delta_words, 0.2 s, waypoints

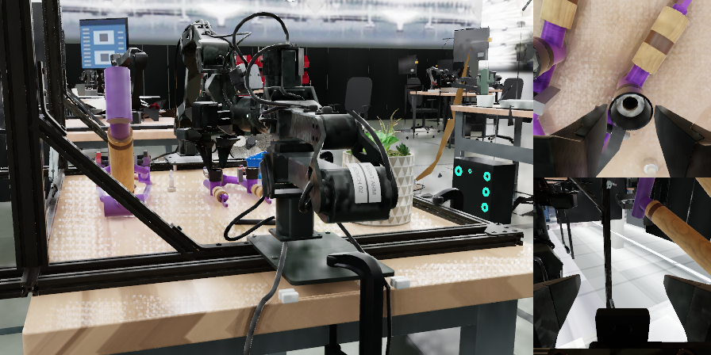R -100 58 998, -73 -2 68, -68 1 -73, 80. L -116 193 1265, 0 100 1, -73 1 -68, 33. Camera 269, 0 17 98, 100 0 0

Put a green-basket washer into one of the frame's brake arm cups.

R right 0 L left 1 up 11 tipaway 0 open 6
